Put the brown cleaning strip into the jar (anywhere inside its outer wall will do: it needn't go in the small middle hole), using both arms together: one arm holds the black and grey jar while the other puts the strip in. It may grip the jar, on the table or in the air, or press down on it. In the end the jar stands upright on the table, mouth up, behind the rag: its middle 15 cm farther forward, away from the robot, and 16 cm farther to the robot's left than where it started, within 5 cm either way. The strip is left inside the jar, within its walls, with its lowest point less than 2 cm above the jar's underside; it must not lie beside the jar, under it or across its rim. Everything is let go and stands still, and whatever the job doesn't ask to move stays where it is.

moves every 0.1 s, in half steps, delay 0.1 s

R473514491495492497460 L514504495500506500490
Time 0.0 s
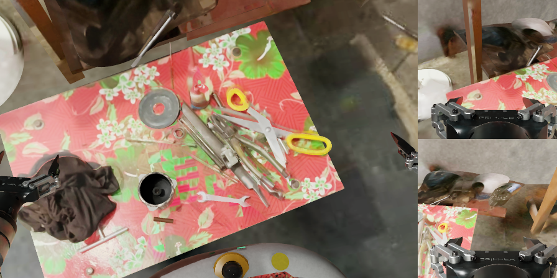C575 R587704320462558572588499547104e606667171 L416742308505557582600501493104e451690165

R449526480490486491460 L526506488500514500490
R455518484493488494460e546472508 L521508489498510501493
R453518483493486494460e555470512 L520510489498510501500
R444530477488482491460 L530510489498514499500e476484488
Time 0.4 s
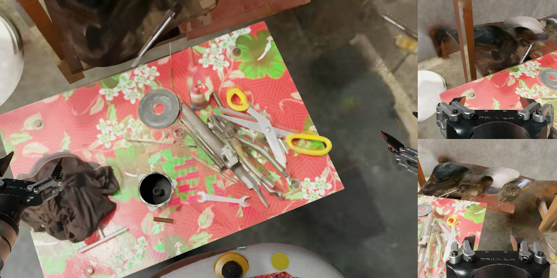C575 R579708317460563566585498553056e611664173 L419743306511557582599501486095e449688164

R434530476488482491471 L531512485498516501500
R435528479488482491487 L533512484498516501500
R433528478487480493500e583476561 L533512484498516499500
R433526480490480491500e647418609 L531512483498516499500
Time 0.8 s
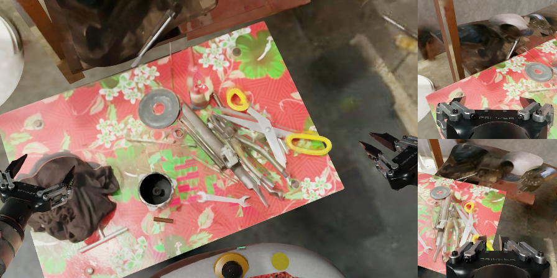C575 R566715313457572555577498564022e623661181 L426744304519557580597502475095e445686162

R435534471488480489500 L531514483498514501500
R435538464487478488500 L531514483498514501500
R436536469486480490500e585434680 L535512484498516499500
R436532475488480491500e556450688 L531512485498516501500
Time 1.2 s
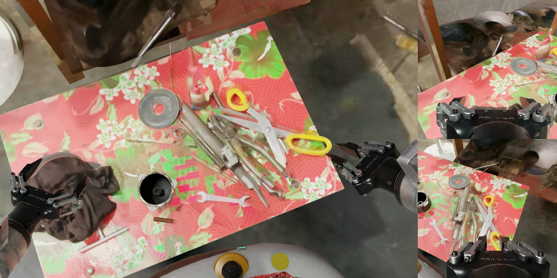C575 R552722308456579542568499573022e648646209 L432746301528558577594502465095e442684161

R440532476488480489500 L531512485498516501500
R442530478488480489500 L531510483498516501500
R439528482490480489500 L531512483498516501500
R440532484490480489500e467496665 L533512484498516499500
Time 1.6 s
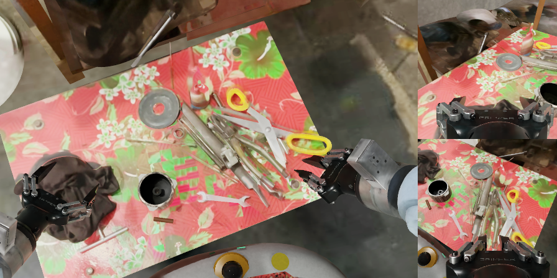C575 R539729302456585529558502581022e653641243 L439747299535559572589502455095e439682161

R437536481489478487500e450494675 L533512486498516499500
R432540482488476484500e430490688 L531512485498516501500
R429542479488474482500e410486693 L531510485498516501500
R432544482489472480500e395480685 L531510485499514502500
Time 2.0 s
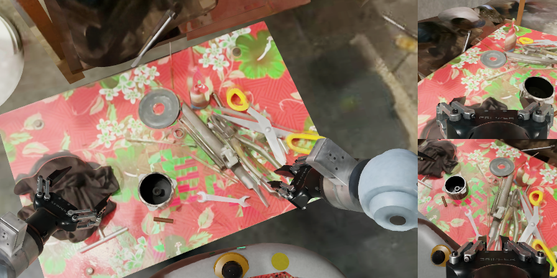C575 R527735297457589517550508586022e645642268 L445749296543560567583501445095e435681161

R439542488491472481500e387478663 L530510487499514502500
R446532500495478486500 L533510486498516499500
R446532492492482490500 L530510487498516499500
R442532485490482489500e392484587 L530510487498516501500
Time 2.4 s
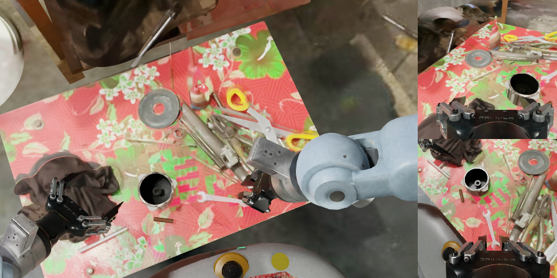C575 R513743292465594502535511593022e624640297 L452751293550561562577502436095e433680162

R441532487490482489500e384478581 L533510486498516501500
R443532489490482489500 L533510486500516500500
R445534490490484489500 L531510485500516500500
R449532491492486490500e387476545 L524510488498514501500
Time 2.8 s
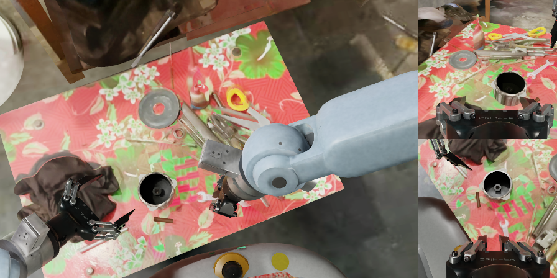C575 R500749287472595490523517596022e602638312 L458753291557561555569501428095e430680163

R458526495494488492500e400472534 L521506491498510501500
R467520500496490493500 L517506492499508502500
R484512504497494495500 L512504495
R484510500497496497500e451474512 L509502496500506500500
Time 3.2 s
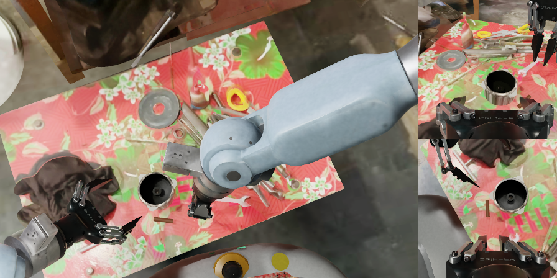C575 R491754284478596482516521596022e584634318 L462754289559562551564501423095e428680165

R482512499499496498500e441464513 L509502496500506500500
R484510500499494498500 L507504496
R492510500499496496500 L507504496498504499500
R489508501499496498500e453472506 L507502496
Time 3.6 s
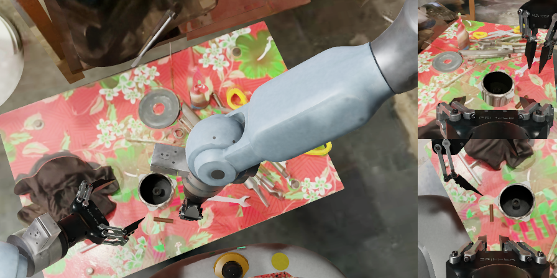C575 R488756283481596479513523596022e575630320 L464754288561562549562501421095e428680165

R488506497e447460507 L505502497500504500500
R494506507501496496500 L507504498
R494506500 L505504497
R490504499499498498500 L505502497499504502500
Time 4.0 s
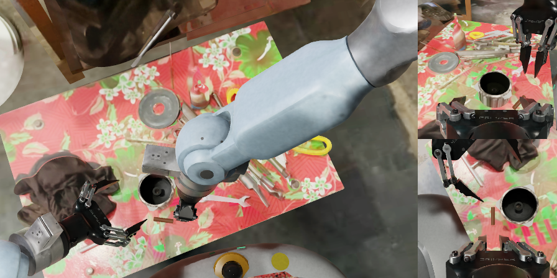C575 R486758282483596478511524596022e566625320 L465755288562562548560501420095e427680166

R494502500e473480499 L502502499
R496500501e479480501
R503500505
hold
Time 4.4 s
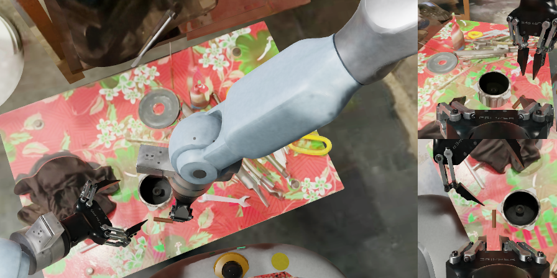C575 R484758282484596477511525596022e563624320 L465755288562563547559501419095e427680167

hold
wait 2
L518518509
L533530517
L529524516
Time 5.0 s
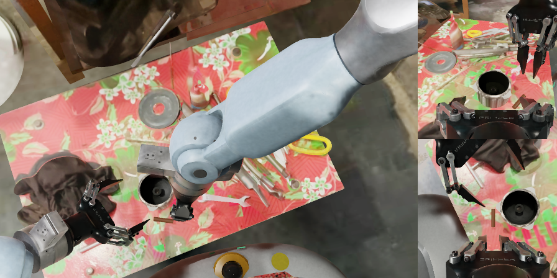C575 R485758282484596477511525596022e563623320 L468757289562563546559501419095e427681168

L519520515
L517520515
L519518513
L516516510
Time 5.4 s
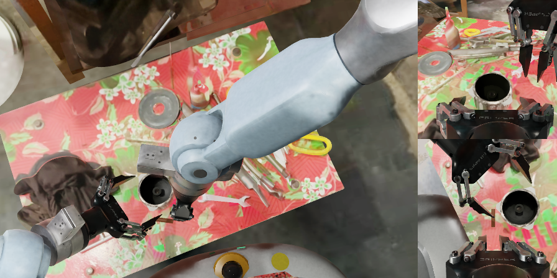C575 R485758282484596477511525596022e563623320 L472761291563563546559501419095e430685171

L510510509
L509508506
L506510508
L508510508
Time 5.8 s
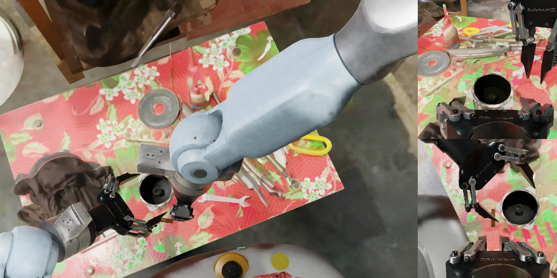C575 R485758282484596477511525596022e563623320 L474764293563563546559501419095e431686173

L508510508
L508510508
L507506506
L503502503
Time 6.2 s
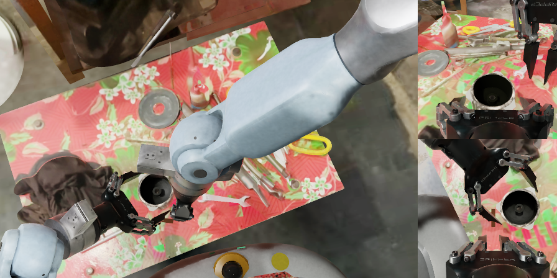C575 R485758282484596477511525596022e563623320 L476766294563563546559501419095e432687174

hold
hold
L499500502501498498460
L500500500501498498460
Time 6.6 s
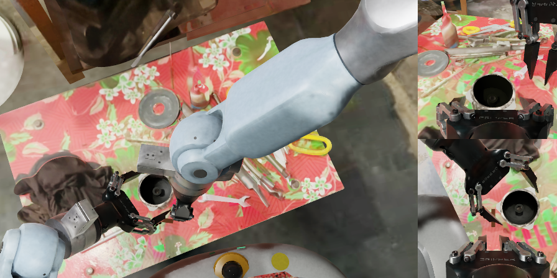C575 R485758282484596477511525596022e563623320 L476766294563563546559501419090e432688174

L500500500500500500460
L498500499500500500460
L498500499500500500460
L498500499500500500460
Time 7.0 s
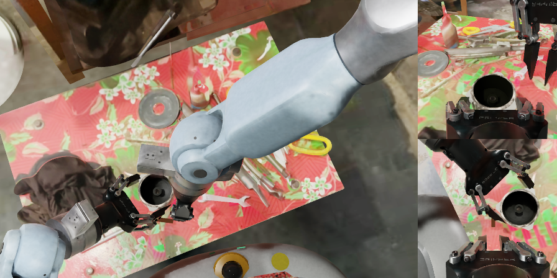C575 R485758282484596477511525596022e563623320 L476766294563562547559501419076e432688174

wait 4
L498482501
L495464503
R481510495 L481460516
R461520492e454514494 L466468526
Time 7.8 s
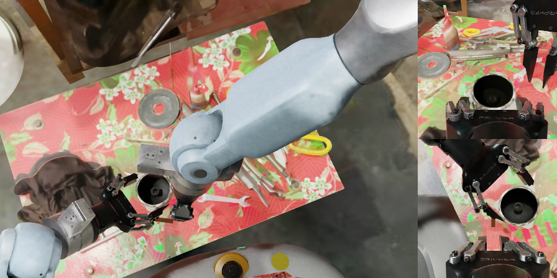C575 R484758282484596477511525596022e562624320 L475762294563563546559500419076e431687174

R467516491e460506494 L474482522
R482522499 L476492519
R487530501 L479498515
R485528496 L476498519
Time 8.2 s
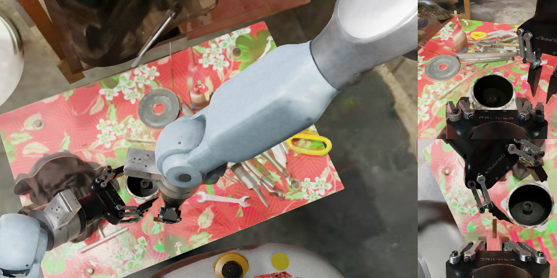C575 R479762281484596477511525596022e556626319 L470760297563563546559501419076e429687176

R490526497 L489496512
R494524500 L497496503
R498520499 L501496502
R496516499 L501496502
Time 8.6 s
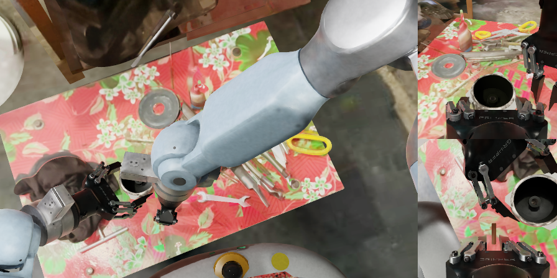C575 R477767281484596477511525596022e553630318 L467760299563563546559501419076e428687177

R499512498
R499512498e505516497
R496512499e505518497
R496512499
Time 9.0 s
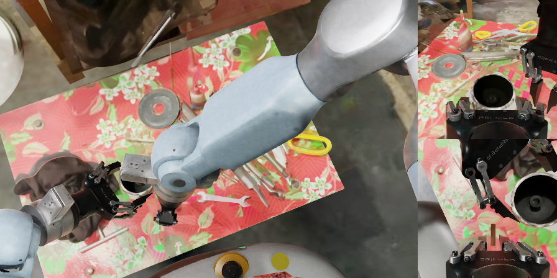C575 R477769281484596477511525596022e553632318 L467760299563563546559501419076e428687177

R496510501
R496506499
R497504497
hold
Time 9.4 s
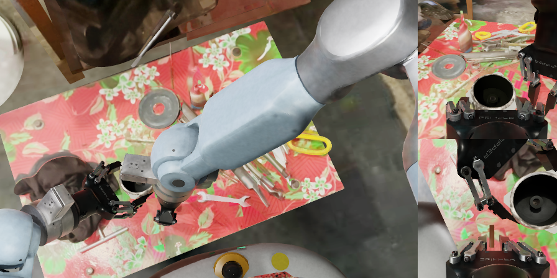C575 R477771281484596477511525596022e553634317 L467759299563562546559501419076e428687177

hold
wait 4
R500500500500500500478
R500500500500500500479
R500500500500500500488
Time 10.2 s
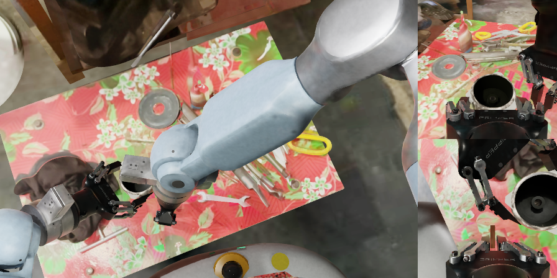C575 R476771281484596477511525596010e553634317 L467759299563562546559501419076e428687177

R500500500500500500493
R500500500500500500493
R499500502500500500494
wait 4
R500478500
R500456500
R498428501
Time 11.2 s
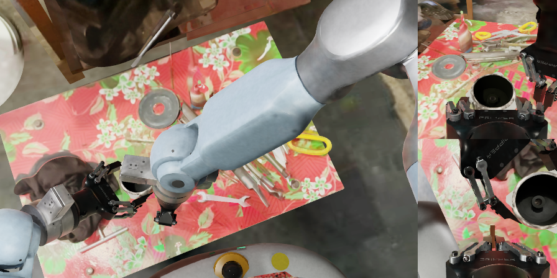C575 R477769281484596477511525596007e554632318 L467759299563562546559501419076e428687177

R500416500
R489410510
R482410520
R467442541
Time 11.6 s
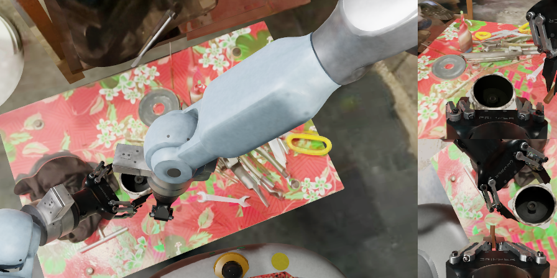C575 R476752282484596477511525596007e556622319 L467759299563562546559501419076e428687177

R457476553
R467496545e469476494
R465502547e465478493
R468508550
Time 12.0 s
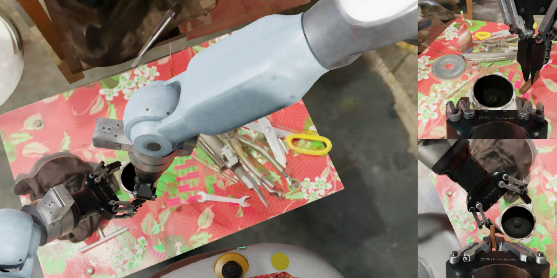C575 R468747290483596476510526596007e553617319 L467759299563562546559501419076e428687177

R477508541
R488522524
R493532511e494532498
R496530509
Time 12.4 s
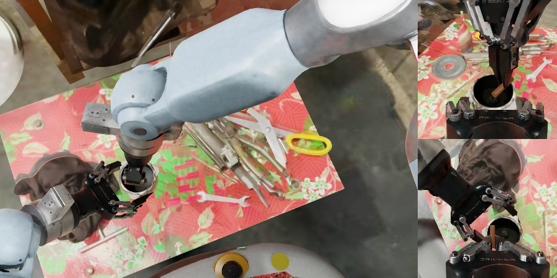C575 R464750296484596477511525596007e549618318 L467759299563562546559501419076e428687177

R495524503
R496520499
R499518498
R498514499
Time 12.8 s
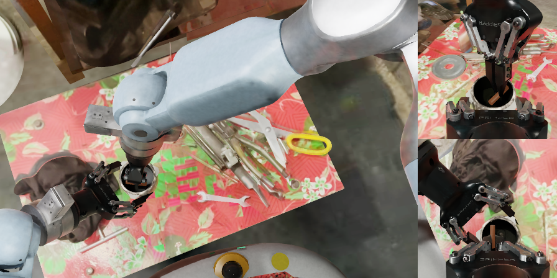C575 R464756297483596477511525596007e548624318 L467759299563562546559501419076e428687177

R499508498
R499508498
R498510499
R498512499
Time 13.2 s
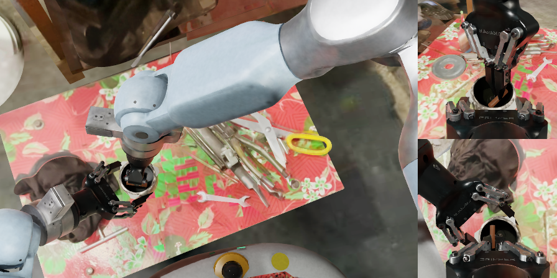C575 R464758297483596477511525596007e548626318 L467759299563562546559501419076e428687177

R499510498
R499504498
hold
hold
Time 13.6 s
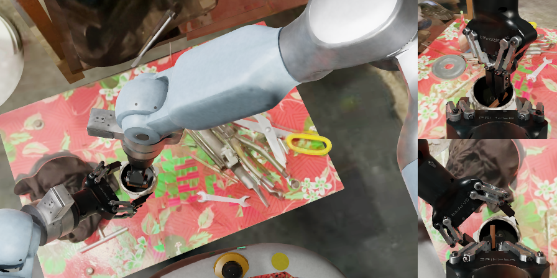C575 R464760297483596477511525596007e549628317 L467759299563562546559501419076e428687177

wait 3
R500500500500500500514
R500500500500500500508
R500500500500500500505
hold
hold
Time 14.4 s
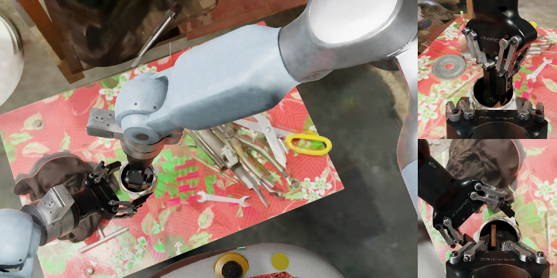C575 R464760297483596477511525596015e549627317 L467759299563562546559501419076e428687177

hold
R500474500
R500446500
R511430507 L490494508
R523430508 L479488517
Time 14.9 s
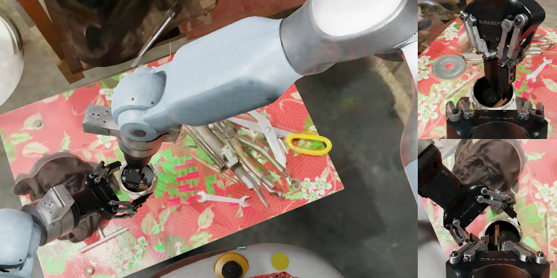C575 R463753297483596476511526596015e549622318 L467759299563562546559501419076e427687178

R525440509 L472486520
R541456511 L465486524
R561468512e538442504 L457486528
R565476513e535442501 L455486530
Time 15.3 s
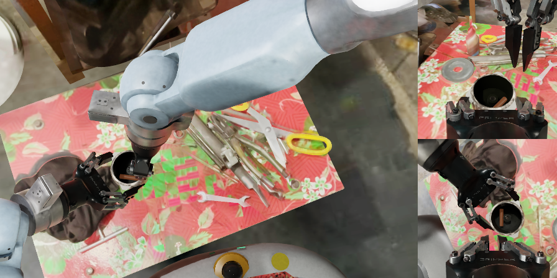C575 R470742299483596477511525596015e554610319 L462755304563562546559501419076e425687182

R553480510 L450490534
R547484508 L444496539
R541488509 L444498541
R522494504e498466493 L444500539
